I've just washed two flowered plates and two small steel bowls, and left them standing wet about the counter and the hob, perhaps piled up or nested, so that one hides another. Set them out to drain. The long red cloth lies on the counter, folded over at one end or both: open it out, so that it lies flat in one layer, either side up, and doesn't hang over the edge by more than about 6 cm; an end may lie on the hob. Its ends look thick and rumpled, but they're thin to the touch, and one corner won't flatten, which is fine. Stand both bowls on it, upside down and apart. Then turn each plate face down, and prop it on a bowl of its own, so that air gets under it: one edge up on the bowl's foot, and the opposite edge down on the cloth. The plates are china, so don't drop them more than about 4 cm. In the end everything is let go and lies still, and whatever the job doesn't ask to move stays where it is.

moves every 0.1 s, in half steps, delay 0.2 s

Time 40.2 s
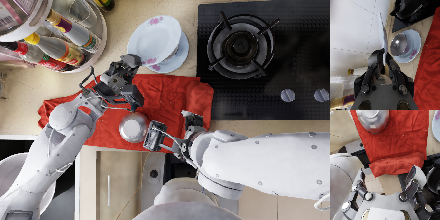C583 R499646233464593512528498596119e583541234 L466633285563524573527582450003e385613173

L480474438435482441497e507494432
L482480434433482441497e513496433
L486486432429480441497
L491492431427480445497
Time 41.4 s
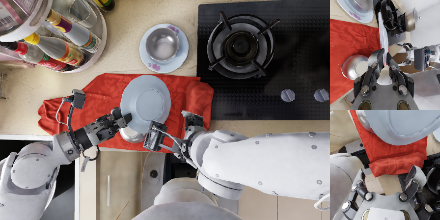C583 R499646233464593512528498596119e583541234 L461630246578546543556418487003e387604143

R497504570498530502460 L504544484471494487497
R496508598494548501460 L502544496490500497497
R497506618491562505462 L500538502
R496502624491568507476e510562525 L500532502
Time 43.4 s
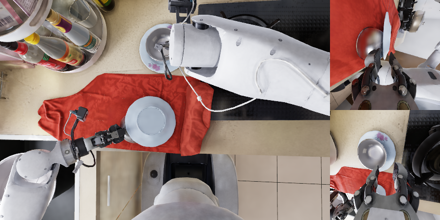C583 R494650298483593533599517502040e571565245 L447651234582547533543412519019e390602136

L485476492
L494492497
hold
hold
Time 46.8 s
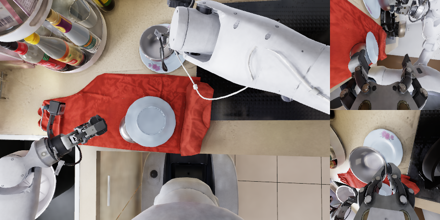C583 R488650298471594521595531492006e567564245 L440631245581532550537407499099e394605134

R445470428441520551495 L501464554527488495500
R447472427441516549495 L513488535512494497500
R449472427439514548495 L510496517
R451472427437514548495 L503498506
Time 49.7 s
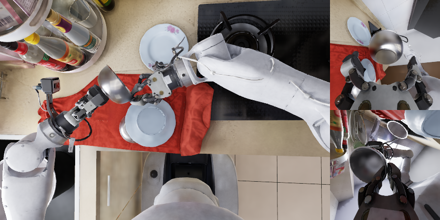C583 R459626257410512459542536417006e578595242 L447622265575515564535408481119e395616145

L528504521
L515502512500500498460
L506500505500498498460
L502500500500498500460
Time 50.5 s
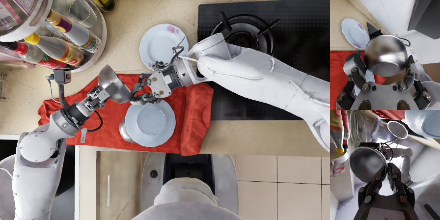C583 R459626257409512459542536417006e578595242 L453623270575514565535408480110e394619151

hold
hold
R500500500500500500525
R500500502500500500525
R513498507500500500519 L489498491
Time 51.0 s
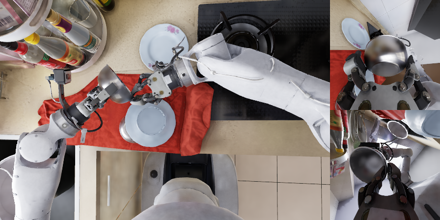C583 R459626257409512459542536417008e578595242 L453623270575515565535408481110e394619151

R527496513500500500505 L476496482
R554494525 L451506469490502515490
R575494533502500498500 L433520461481504530490
R599498540521498492500 L424536471472504543490
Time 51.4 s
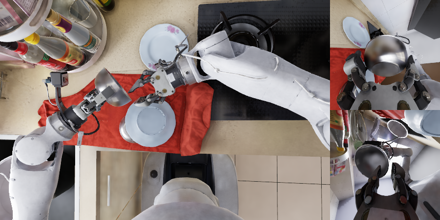C583 R463625258410512459542536417029e581594241 L450623267575517564536408482110e393616149

R613500539538496486500 L426552479465504551490
R619498536546492484500 L425556485465506555490
R623500532548490483500 L425558485465508553490
R626500530548488483500 L421558484465506553490
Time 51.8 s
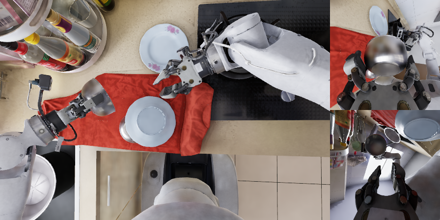C583 R482625264412525459548547426029e591587240 L436632261566552553562421500110e385604149

R626500528548486483500 L419558482465506553490
R626500528546486482500 L420554478465506553490
R624498526546484480500 L418554476465506553490
R624498526546482480500 L424556473463508551490
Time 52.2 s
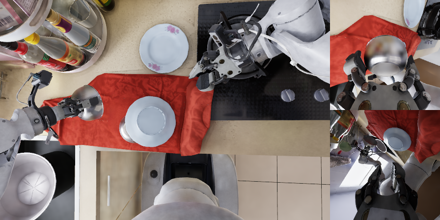C583 R507627268421549463562562452029e603576235 L421644258542585532586452514110e375588160

R622496524546482480500e550472457 L426558471463510551490
R614496523540484482500e544482458 L444558476470508543490
R602492522531488487500 L462558482477506532490
R573496517519492492500 L481554488488504517490
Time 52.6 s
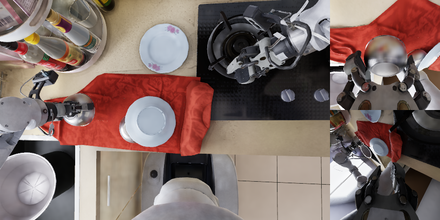C583 R531629273435571472576563482029e612568227 L407655253510599507598489517109e372572176

R549498511509498495500 L490550495495502508490
R524500504 L496542498
R510500503 L496534500
L496518502502500500514
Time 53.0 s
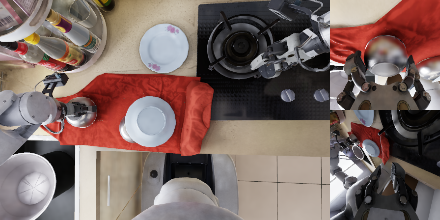C583 R544628275440577478580560494029e616566223 L404666251500600499599500515109e374563188

L496508500502500500512
L496504498500500500510
hold
hold
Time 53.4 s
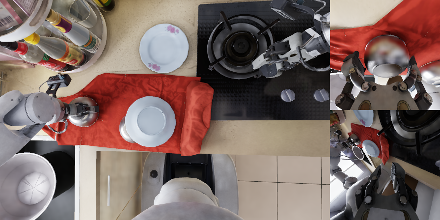C583 R545628275440577478580560494029e617566223 L404669251500600499599500515118e374562190

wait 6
L500484500
L500466500
L502436502502500500460
L502414504502500500460
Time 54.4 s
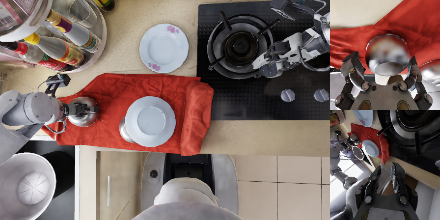C583 R545629275440577478580560494029e617566223 L404667251499600499599501515119e374563189

L522410520524522502460
L541418534544544506460
L573430537547560509467
L584436544547566517482
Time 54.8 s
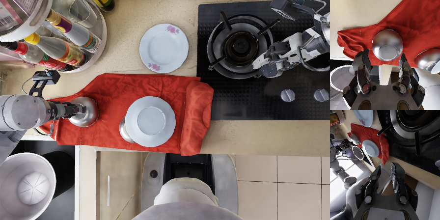C583 R545629275440577479580560494029e617566223 L405651252496600509600504504070e372568179

L596450544538572524495
L603464540531574529500
L607480537523574534500
L611492533516572538500
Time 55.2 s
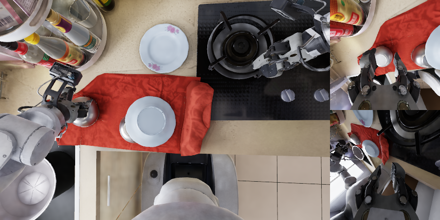C583 R545629275440577479580560494029e617566223 L423639261495591541589523460045e373569178

L615508533512566539500
L621518534512562539500e607428661
L625532532512554537500e629466659
L630542531513546533500
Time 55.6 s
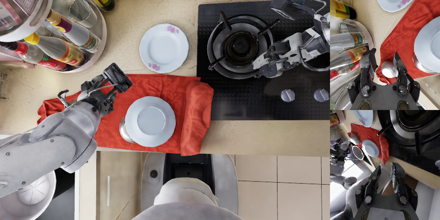C583 R545629275440577479580560494029e617566223 L445638269495583555551550430045e385547205

L628558529515532530500
L624568528520520526500
L606582524522508520500
L590584525525500514500e655598557
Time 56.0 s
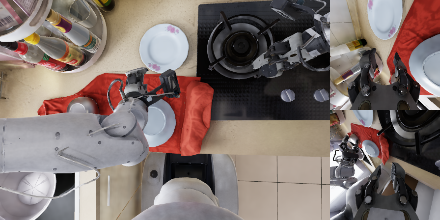C583 R545629275440577479580560494029e617566223 L470646276492574567518567428045e415545233

L551570517517496510500e598582530
L523552508510496503500
L503524506506496501500
L500510500
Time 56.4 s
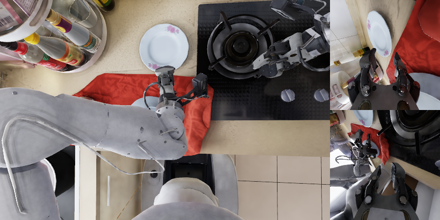C583 R545629275440577479580560494029e617566223 L485660281487562577512578439045e441559244

hold
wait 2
L497510508
L497518514
L496518524
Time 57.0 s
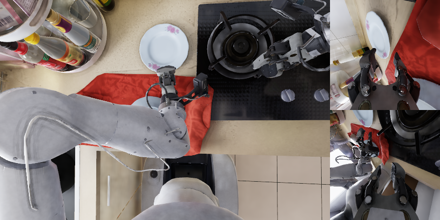C583 R545629275440577479580560494029e617566223 L485662282485561578512579440045e444562245

L493516529
L491510533
L491506533
L493504529
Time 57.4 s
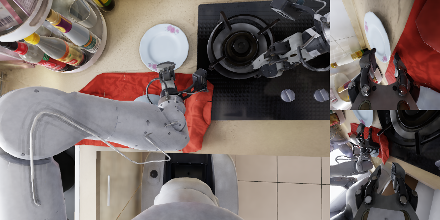C583 R545629275440577479580560494029e617566223 L484666286486561578512579440045e443565245

L494504525
L497502514498500500460
L497502506498500500460
L500500502500500500469
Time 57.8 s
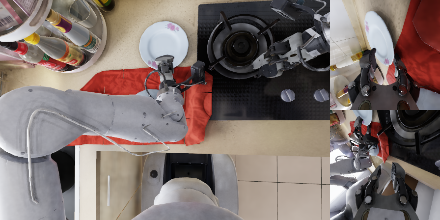C583 R545629275440577479580560494029e617566223 L483666292485561578512579440038e441566245

L502498502500500500488
L502498502500500500492
L502498502500500500492
L502498500500500500492
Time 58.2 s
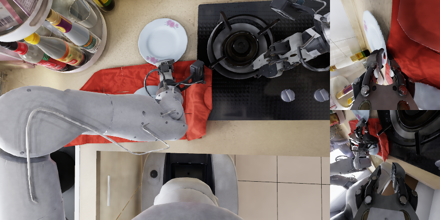C583 R545629275440577479580560494029e617566223 L483666292485561578512579440008e440566245

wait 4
L500496502500500500514
L500492504
L499486508500500500512
L495484510
L495482512502500498511
L495480512500500498510
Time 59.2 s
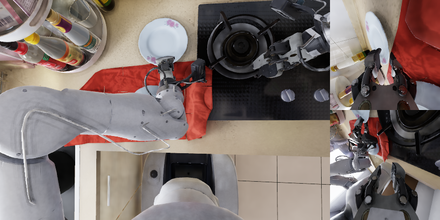C583 R545629275440577479580560494029e617566223 L483665293485561578511579440021e440564245

L497484508500500500506
L497486506
L498496502
L496498500
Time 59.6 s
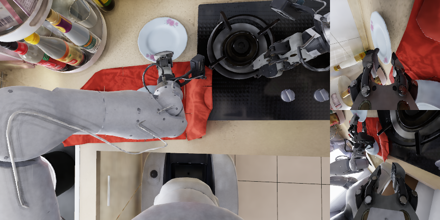C583 R545629275440577479580560494029e617566223 L483661295486561578512579440031e439562244

L496500500
L496500500
L496502500
L496502500
L496502500
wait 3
L498504496500498500489
L499508490500498500489
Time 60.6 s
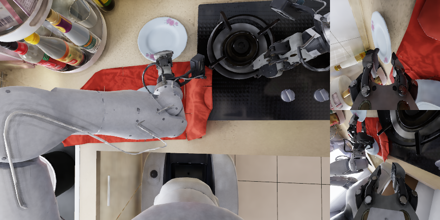C583 R545629275440577479580560494029e617566223 L483661295486561578512579440031e438562244

L503510488500500500481
L505510486500502500487
L505506492500502500484
L504504496500502500491
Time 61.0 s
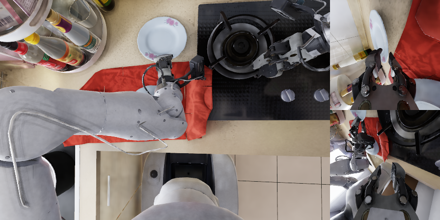C583 R545629275440577479580560494029e617566223 L482662294485561578512579440013e439562244

hold
hold
hold
hold
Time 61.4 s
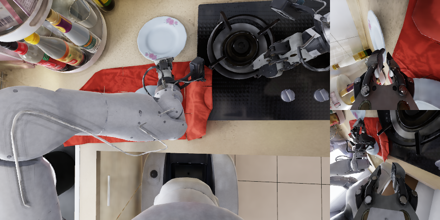C583 R545629275440577479580560494029e617566223 L482662293485561578512579440004e439563245

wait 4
L500494500
L500488500504500500497
L498474500510500501497
L498462504516500504497
L500460504516500504497
L500464504514500503498
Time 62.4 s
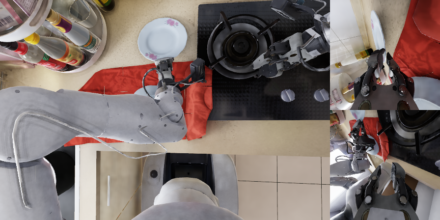C583 R545629275440577479580560494029e617566223 L483660293485557581512582444003e441561244

L500472504510500503498
L500480504506500501499
L500486504e494500499
L498492504
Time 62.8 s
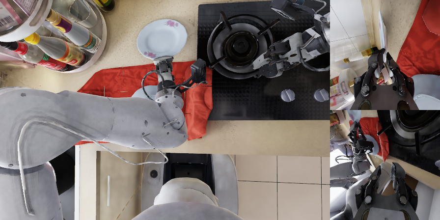C583 R545629275440577479580560494029e617566223 L483655292484551585510586450002e444558244

L498496504
L498496504
L498494504
L500496504
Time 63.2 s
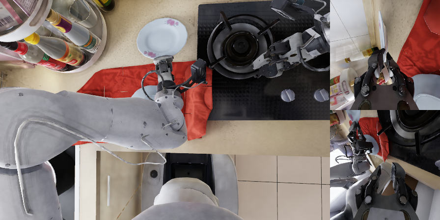C583 R545629275440577479580560494029e617566223 L483654293484550585510586451002e443558244

hold
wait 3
L500484500
L500470498
L492446495497498490499
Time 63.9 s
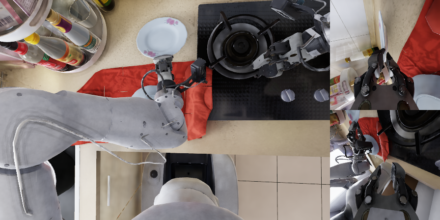C583 R545629275440577479580560494029e617566223 L483653293484550585510587451002e442557244

L487430491494498479499
L460424476488494457499
L438430458480492438499e273500418
L415440447474488433499e253534374
